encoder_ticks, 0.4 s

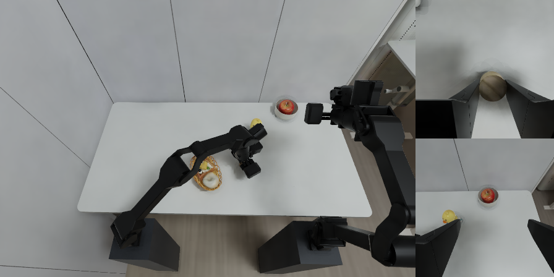R joints -1 70 74 -45 -2 0, 351 -331 341, 77 2 -64, 0 -100 -3, 82. L joints -53 145 121 -56 2 9, 313 -91 35, 8 -15 -98, -88 -47 0, 26. Camera -136 36 908, 55 3 -83, 2 -100 -2
2040,2840,2893,1541,2029,2053,82,1447,3697,3420,1411,2068,2152,26

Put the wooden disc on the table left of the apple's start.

2040,2840,2893,1541,2029,2053,83,1447,3706,3401,1439,2067,2151,60
